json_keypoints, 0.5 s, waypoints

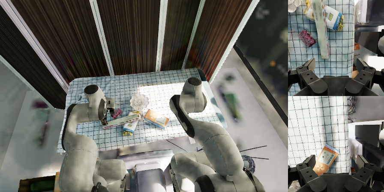R 332 -259 299, -1 1 -100, -100 4 1, 85. L 331 250 306, 1 -1 -100, -100 -2 -1, 85. Camera -127 25 1241, 54 -4 -84, -8 -100 -1
{"right": {"points": [333.3, -260.5, 419.1, 384.3, -261.0, 298.5, 279.5, -256.8, 299.8]}, "left": {"points": [330.2, 251.0, 426.2, 278.6, 248.6, 305.8, 383.5, 251.0, 306.5]}}

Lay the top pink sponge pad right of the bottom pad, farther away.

{"left": {"points": [381.9, 243.5, 375.2, 331.1, 230.9, 255.2, 433.5, 253.8, 255.3]}}
